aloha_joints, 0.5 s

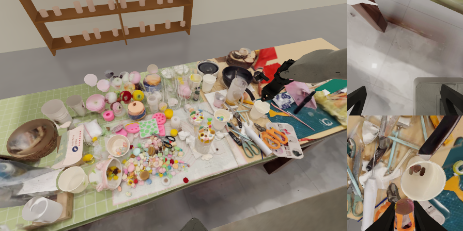R joints -24 -96 69 78 -81 -38 20, 327 -778 192, 11 -1 -99, -5 -100 0, 23. L joints -26 50 -21 -108 65 30 -32, 327 330 21, 43 0 -90, 0 -100 0, 89. Torso joints -66. Base. Head -40 54. Camera 182 5 861, 44 -40 -80, -65 -76 2
[-0.463, 0.870, -0.371, -1.889, 1.127, 0.525, -0.559, 0.99, -0.418, -1.678, 1.208, 1.356, -1.415, -0.655, 0.356, 0.25, -0.066, 0.000, 0.000, 0.000, -0.696, 0.936]

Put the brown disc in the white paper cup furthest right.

[-0.463, 0.870, -0.371, -1.889, 1.127, 0.525, -0.559, 0.99, -0.409, -1.633, 1.213, 1.251, -1.391, -0.650, 0.411, 0.19, -0.066, 0.000, 0.000, 0.000, -0.696, 0.935]
